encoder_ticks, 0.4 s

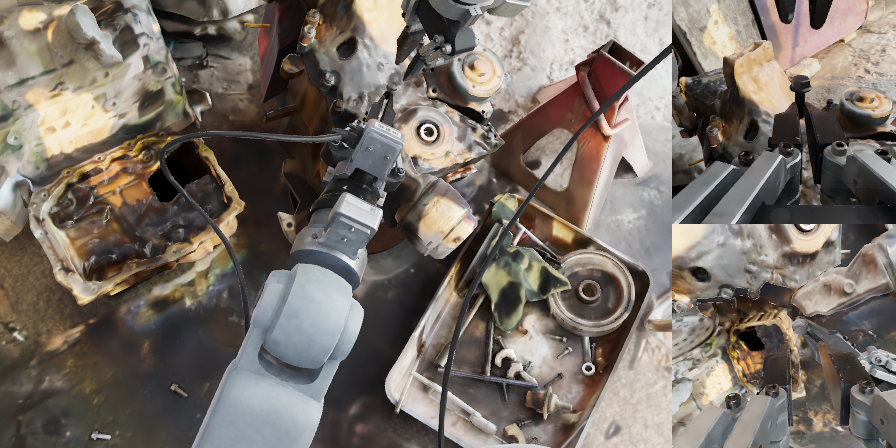R joints -96 -58 49 92 -114 8 52, 524 -221 549, 15 22 -96, -98 -5 -17, 20. L joints 51 -91 13 -106 10 37 1, 527 -204 490, 79 -58 -18, -61 -75 -27, 6. Camera 104 6 1195, 38 -13 -92, -33 -94 0
954,1388,2606,3098,755,2133,2638,20,2623,1014,2197,841,2163,2465,2063,6

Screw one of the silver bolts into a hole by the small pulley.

952,1388,2606,3097,755,2133,2639,20,2620,1016,2197,839,2163,2464,2066,0
